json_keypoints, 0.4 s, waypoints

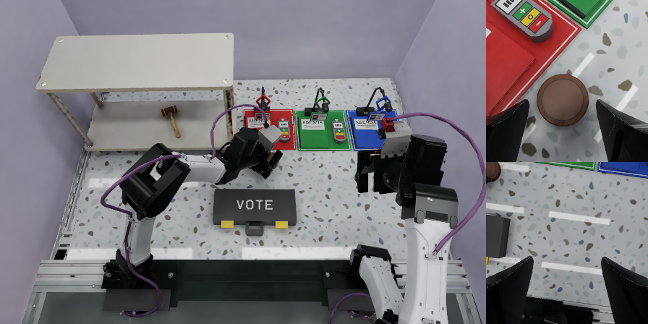R 198 -311 240, 73 10 -68, 13 -99 0, 75. L 368 -65 38, 55 -65 -53, -76 -65 0, 78. Camera -176 -5 964, 49 2 -87, 0 -100 -2
{"right": {"points": [110.6, -322.4, 321.3, 191.9, -263.8, 240.1, 204.7, -357.7, 240.4]}, "left": {"points": [302.1, 12.7, 101.4, 331.0, -96.4, 37.8, 405.5, -33.0, 38.2]}}

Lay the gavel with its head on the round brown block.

{"right": {"points": [110.6, -322.4, 321.3, 191.9, -263.3, 240.1, 204.7, -358.2, 240.3]}, "left": {"points": [245.1, 64.3, 167.4, 305.0, -37.9, 114.7, 362.3, 41.8, 116.8]}}
